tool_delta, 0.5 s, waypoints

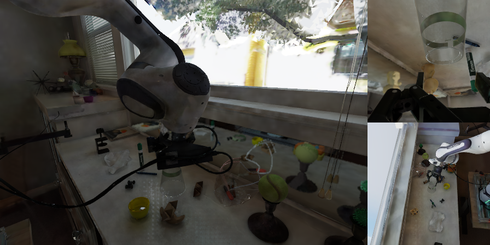R -58 257 546, -21 70 68, -96 0 -29, 71. Camera 396, -1 28 96, 100 2 0

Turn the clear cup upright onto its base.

R503490504500501500499
